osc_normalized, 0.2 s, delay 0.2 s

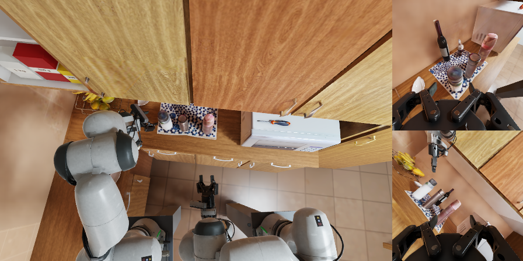R 272 1 233, 99 3 12, -8 -66 75, 89. L 612 308 270, 40 -55 -73, -81 -58 0, 89. Camera 204 63 1457, 26 -1 -96, -3 -100 0

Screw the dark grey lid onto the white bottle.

[0.000, 0.000, 0.000, 0.000, 0.000, 0.000, -1.00, -0.007, 0.002, 0.008, -0.002, 0.003, -0.003, -1.00]
